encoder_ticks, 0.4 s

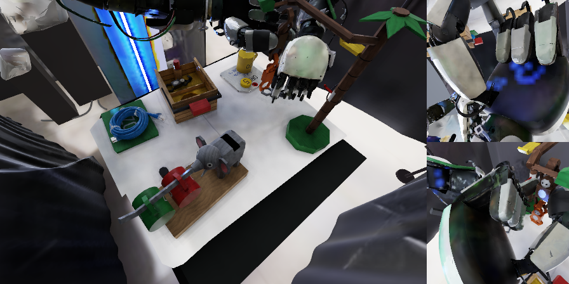R joints -21 -89 57 -138 -26 -36, 481 98 219, 98 -12 -16, -11 -99 3, 19, tips 15 94 76, 16 48 80, 15 73 13, 34 72 4, 50 73 -9. L joints 36 -66 91 73 -38 -10, 463 181 40, -52 -41 -75, 67 -74 -5, 19, tips 36 -97 66, 34 -50 68, 19 -73 9, 32 -72 -5, 47 -70 -19. Camera 668 -182 402, -41 33 -85, 60 80 2
1804,1030,2691,477,1750,1643,19,15,94,76,16,48,80,15,73,13,34,72,4,50,73,-9,2460,1299,3081,2878,1612,1938,19,36,-97,66,34,-50,68,19,-73,9,32,-72,-5,47,-70,-19

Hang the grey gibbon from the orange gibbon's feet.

1835,1045,2668,545,1768,1581,0,15,94,76,16,48,80,15,73,13,34,72,4,50,73,-9,2460,1299,3081,2878,1612,1938,0,36,-98,66,34,-50,68,19,-73,9,32,-72,-5,47,-70,-19
